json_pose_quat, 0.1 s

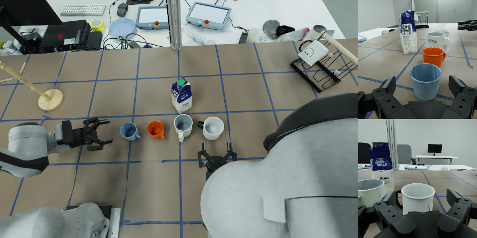R 280 -151 118, 99 -8 -8, -7 -99 7, 85. L 360 305 99, 31 -91 -27, -95 -32 -2, 85. Camera 98 -24 780, 41 3 -91, -2 -100 -4
{"right": {"position": [0.280, -0.151, 0.118], "rotation": [0.051, 0.736, -0.004, 0.675], "gripper": 0.085}, "left": {"position": [0.360, 0.305, 0.099], "rotation": [0.346, 0.642, -0.472, 0.495], "gripper": 0.085}}

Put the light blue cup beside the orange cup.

{"right": {"rotation": [0.050, 0.737, -0.004, 0.675]}, "left": {"position": [0.349, 0.305, 0.114], "rotation": [0.354, 0.644, -0.467, 0.492]}}
